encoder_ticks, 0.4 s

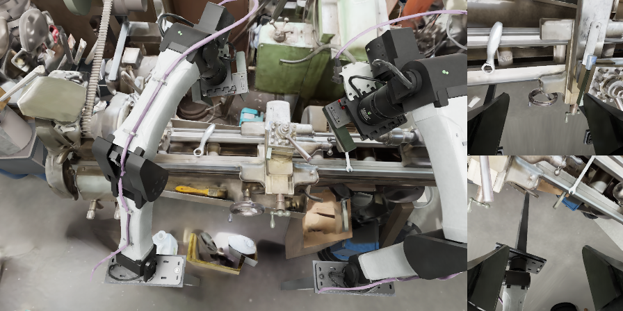R joints 14 90 111 -91 1 -15, 274 -223 286, 32 7 -94, 48 -87 9, 86. L joints -24 119 133 -76 2 -29, 408 76 238, 40 -21 -89, 3 -97 24, 86. Camera -46 38 817, 44 2 -90, 4 -100 0
2211,3076,3306,1013,2054,1873,86,1779,3403,3557,1179,2068,1719,86

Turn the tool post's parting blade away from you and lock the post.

done
